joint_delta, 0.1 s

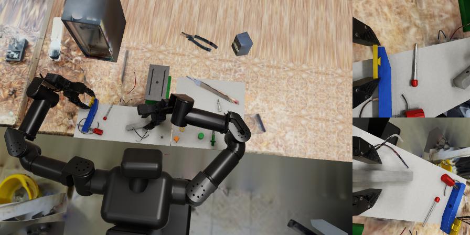R joints -87 -37 78 -123 -49 57 48, 330 59 65, -17 52 -84, 95 32 1, 49. L joints -58 79 -54 -93 20 1 -89, 409 371 43, -8 -43 -90, -98 19 -1, 60. Camera -20 -146 1445, 28 3 -96, 13 -99 0

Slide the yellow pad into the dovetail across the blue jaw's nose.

R500500500500500500500501 L503499498502498497504460
